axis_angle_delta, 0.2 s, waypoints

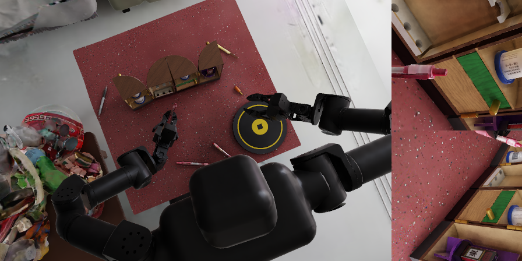R 305 -251 143, 53 63 -57, 76 -64 0, 39. L 395 48 88, 71 -46 -54, -64 -74 -22, 9. Camera 138 42 1349, 12 -5 -99, -38 -92 0

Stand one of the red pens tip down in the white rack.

right position: 0.0 0.0 0.0; gripper: 3.9
left position: 2.2 -0.9 0.1; rotation: -0.68 -0.20 0.70 10.0; gripper: 0.0
